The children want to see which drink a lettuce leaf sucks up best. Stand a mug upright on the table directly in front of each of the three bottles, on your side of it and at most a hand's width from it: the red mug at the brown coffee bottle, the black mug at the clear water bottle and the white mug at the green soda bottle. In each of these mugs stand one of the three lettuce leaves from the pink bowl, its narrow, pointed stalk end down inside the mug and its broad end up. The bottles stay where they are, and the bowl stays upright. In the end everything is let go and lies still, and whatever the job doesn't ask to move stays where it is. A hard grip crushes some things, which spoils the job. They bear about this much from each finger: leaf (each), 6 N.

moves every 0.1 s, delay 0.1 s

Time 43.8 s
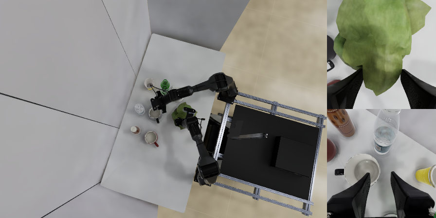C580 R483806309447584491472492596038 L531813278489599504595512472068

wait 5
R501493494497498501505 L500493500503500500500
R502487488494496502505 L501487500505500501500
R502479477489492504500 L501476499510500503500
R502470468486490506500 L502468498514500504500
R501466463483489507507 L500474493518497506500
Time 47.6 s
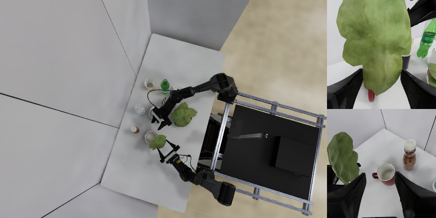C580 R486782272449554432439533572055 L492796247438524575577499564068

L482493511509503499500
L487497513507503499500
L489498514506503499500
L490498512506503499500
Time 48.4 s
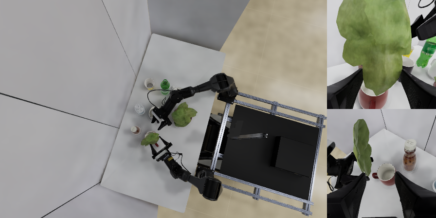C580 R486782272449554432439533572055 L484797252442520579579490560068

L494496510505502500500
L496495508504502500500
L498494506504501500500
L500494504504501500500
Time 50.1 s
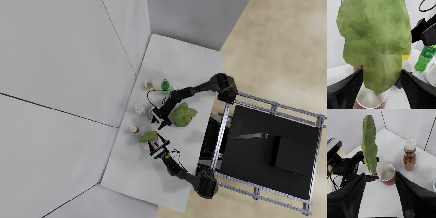C580 R486782272449554432439533572055 L481798257444517581580485558068

R486512480499500500485 L496522507
R483515478500500500485 L498520503
R483514480500500500492 L499517501
R488509487 L501511500
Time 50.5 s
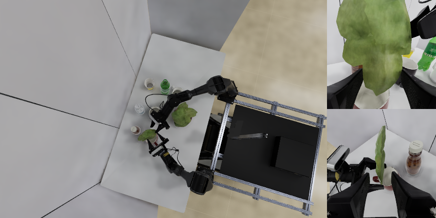C580 R482786265450553432438533571040 L479805259444516581580485558068

R490508490501501500483 L502507499
R490507491501501500483 L503504499
R490507491501501501491 L503503499
R491507492 L503504499
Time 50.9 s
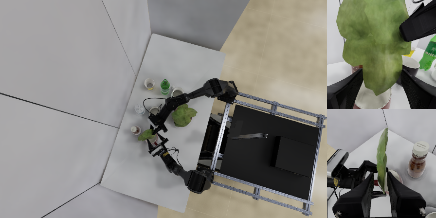C580 R479788262450553432439534572024 L479805259444515581580485558068

R492506493 L503504498
R492505494 L503503499
R492505494 L502502499
R493506494
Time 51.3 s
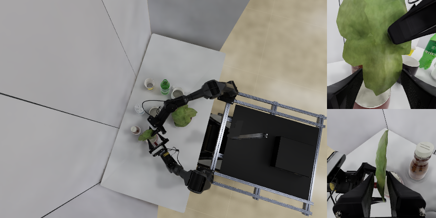C580 R477790260449553432438533572024 L479806259444516581580486558068

R494504495
R496502497
R497501499
R497501500
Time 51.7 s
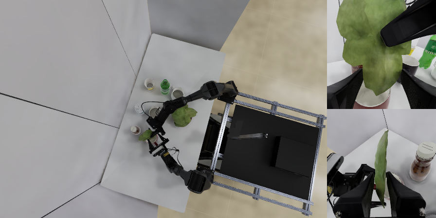C580 R477791259449554432439533572024 L480806259444516581580486558068

R497501500
R497501500
R498501500
hold
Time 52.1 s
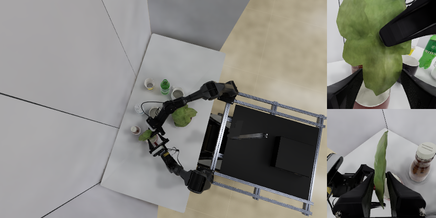C580 R476791259449554433439533572024 L480806259444516581580486558068

hold
hold
L504500496501500499510
L507500492501500499510
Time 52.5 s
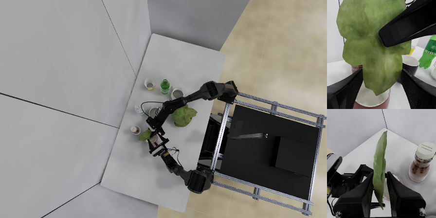C580 R476791259449554433439533572024 L480807259444516581580486558072

R501502499501500501500 L513497486500500500505
R502504497503500502500 L515493481
R502505498503499502500 L512493486
R503508498505499502500 L511493487
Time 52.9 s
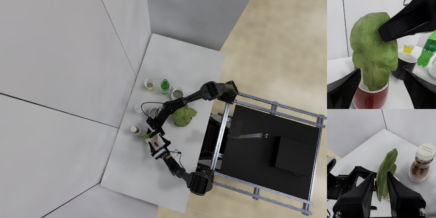C580 R476792258448553433438530573024 L484806253444517581580486559077

R504510498506499502500 L510492487
R504511498506500503500 L511492486
R504509498505500502500 L508494490
R504508498505500502500 L505496496
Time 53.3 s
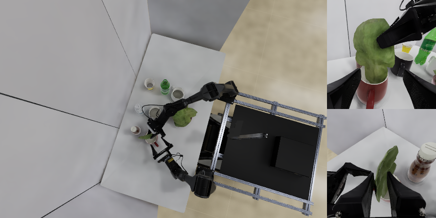C580 R476795257447556436437525574024 L487804249444516581580487558077

R504506499506500503500 L502498499
R504507498506500504500 L501498500
R505507498506500504500 L501498500
R505507498505500504500 L501498500
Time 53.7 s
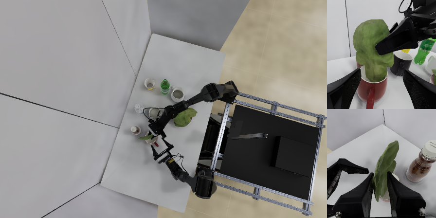C580 R477797256445558440436517575024 L487804249444516581580486558077

R504506498506500504500
R503504500504500503500
R503501501
R502500502
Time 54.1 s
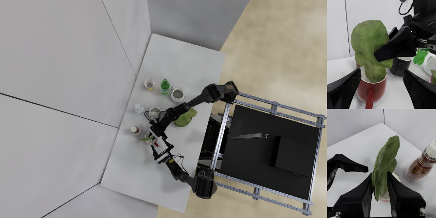C580 R478799255443558442435511575024 L487803249444516582580486558077

R502499502
R502499502
R502499502
R502499501
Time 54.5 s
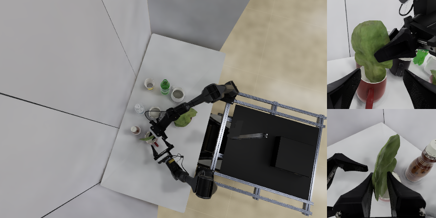C580 R478799255443558442435511575024 L487803249444516582580486558077

hold
hold
hold
hold
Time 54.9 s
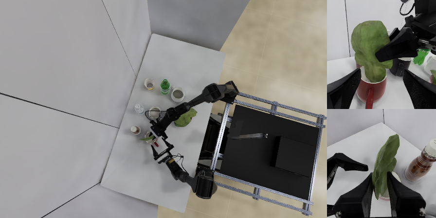C580 R478799256443558442435511575024 L487803249444516582580486558077

R499501500501500498500
R499502499502500496500
R498504498503499492500
R498509498505499488500
R499511498505499489500
R501510501504500493495
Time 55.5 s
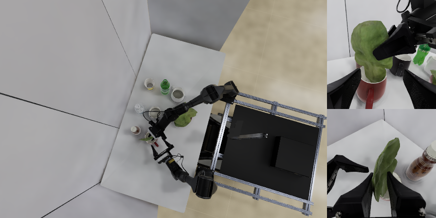C580 R477799255448565444436514576024 L487803249444516582580486558077

R501508502502500496495
R500505500501499498495
R500505500501499498495
R500505500501499499495
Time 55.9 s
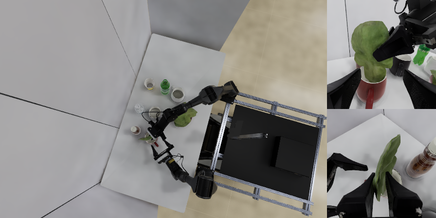C580 R477800255450567445436514576017 L487803249444516582580486558077

R500505501501500499495
R500505501501500499495
R500504501
R501504500
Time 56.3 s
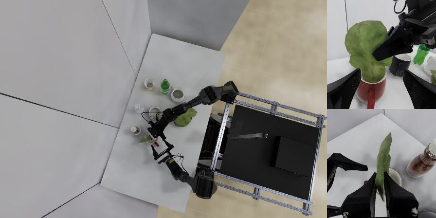C580 R477800255450567445436514576011 L487803249444516582580486558077

R501503500
R501503500
R501503500
R502504501501499500500
R503506501502499501500
R504508502503498502500
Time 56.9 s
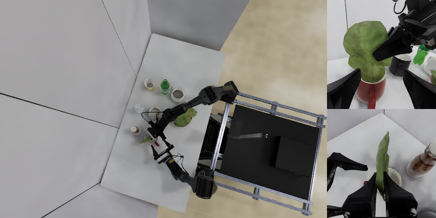C580 R478800255450567445436514576010 L487803249444516582580486558077

R505510503504498503500
R505510502504498503500
R505510501505498503500
R504508500505497504500
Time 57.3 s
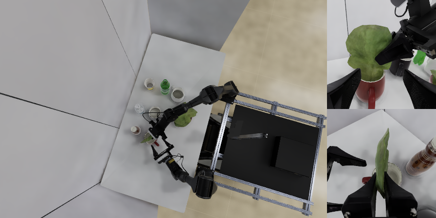C580 R479803256450568447435510575010 L487803249444516581580486558077

R504506500504497504500
R502503500503498504500
R500498500501499503500
R500496499500500503517
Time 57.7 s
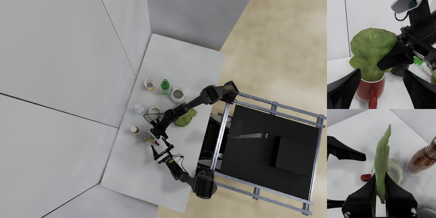C580 R480806256450570448433506574010 L487803249444516581580486558077

R500496499500500502517
R499495499500500503509
R498492499499500503500
R498492499499500503500
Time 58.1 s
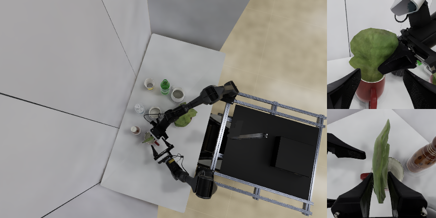C580 R480807256450570449432506573026 L487803249444516581580486558077

R499493499
R499494499
R500496500
hold
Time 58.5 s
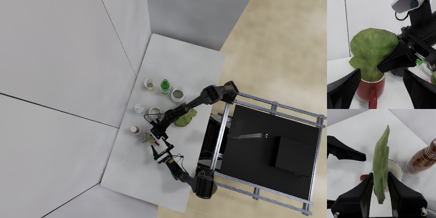C580 R480806256449569449432505573026 L487803249444516581580486558077

hold
hold
hold
hold
R501498501500500500513
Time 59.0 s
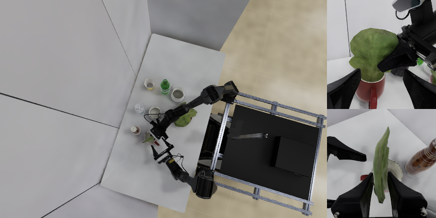C580 R480805256449569448432504573026 L487803249444516581580486558077

R502496503500500500513
R509486509500500500518
R515476515500500500512
R519469519500500500512
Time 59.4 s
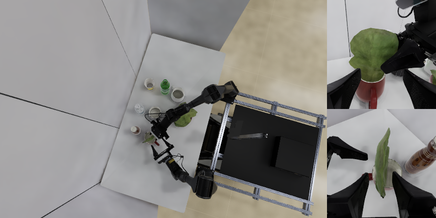C580 R483802258449569448432504573050 L487803249444516581580486558077

R520466522500500499507
R517474520
R519476521500501497500 L506496500498497500500
R522477522501501497500 L511492501495494500500
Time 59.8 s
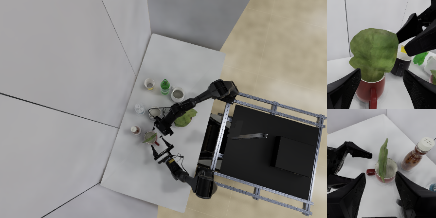C580 R488790263448567448432503573056 L487803249444516581580487558077

R518483519501501496500 L511493501495494499500
R523494521503504494507 L516488504491492499492
R529504525505507490507 L521482507488490499492
R527509522505507490500 L519485506489491499500
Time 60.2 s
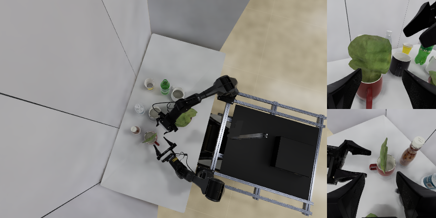C580 R496785269449570451434504575062 L493797251438522575576493565070

R529512521505507490500 L514484505488493496500
R532515521506508489500 L510480508487496495500
R537518523507509487500 L509472512486498495500
R526514516505506490500 L506481508490499497500
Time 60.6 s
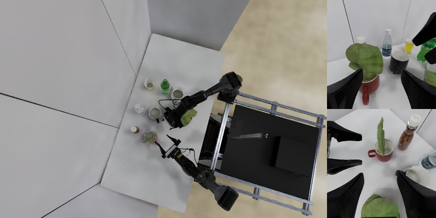C580 R506788277452578459441506580063 L497790254434535567571500570069

R526514517505507491508 L504481509490502496491
R530516518506507490508 L502477512490505495491
R537519522507509488500 L501469516488507494495
R527514516506507491500 L502478512492507495500
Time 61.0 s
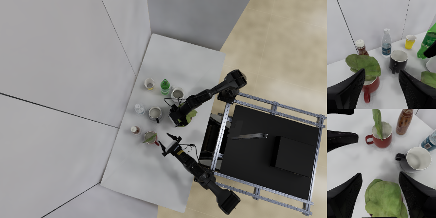C580 R515791282457584467448507585070 L496782256436545562572506569061

R527515517506507491500 L502484514493509493500
R530517518507508490500 L498488515493509491500
R536520522508510488500 L494485517492510491500
R538521523508511487508 L491488519494512491500
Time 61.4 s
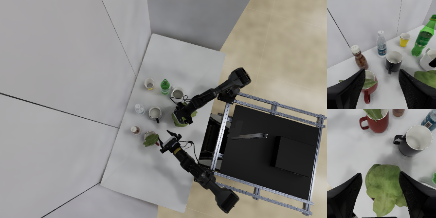C580 R524796287463589476455506589070 L496776261446554565579505561061

R539521524508511487508 L489492519496514491500
R539521524508511488500 L488495520498515491500
R527515517506507491500 L493498515499511494500
R526517515507507491500 L492499514501511494494
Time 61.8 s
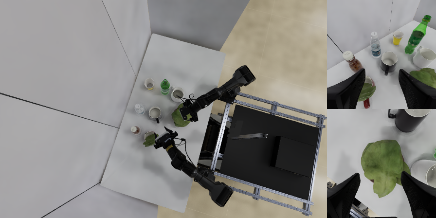C580 R536801294471595486466504594078 L492773266460561569587500550061

R528521515507508490500 L488500515502511494494
R533525517508510489500 L485500516502513494500
R526520515507508491500 L490501513502510495500
R515511510505505495500 L489503513503512494500
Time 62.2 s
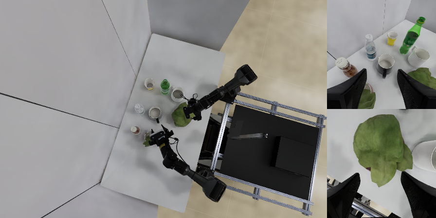C580 R544807298479597493473501596078 L487773270472562573591494540055

R506504506503502497500 L487504514503513494500
R503502504502501498500 L486504515504514494500
R503502504502501498500 L491503511503510495500
R503502504502501498500 L493502509503509496500
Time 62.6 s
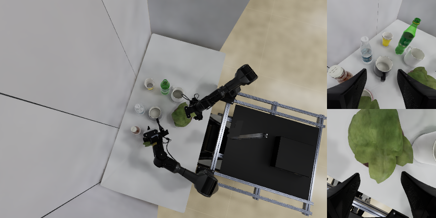C580 R545808298479598494474500597078 L483775273485561578595487529055

R503502504502501498500 L494502508503508496500
R502502503 L494502508503508497500
R501502502 L494503507503507496500
R501501501 L494502507503507497500
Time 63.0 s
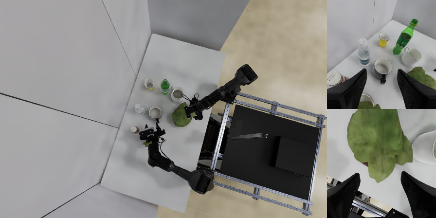C580 R546808299480598495474499597078 L480775275492560580596484522055

R500501501 L494502507503507497500
L495502507503507497500
L498501506502505497500
L500500504502503498500
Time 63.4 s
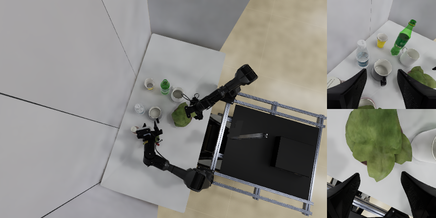C580 R546808299481598496474499597078 L478776276498559581597481517055

L501499503
L501499502
L501500502
L501500502
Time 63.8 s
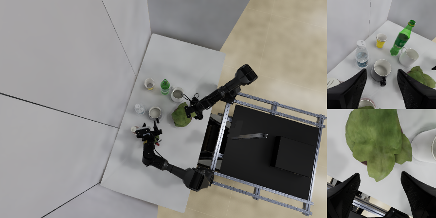C580 R546808299481598496474499597078 L478776277498558581597480516055

L501500502
hold
hold
hold
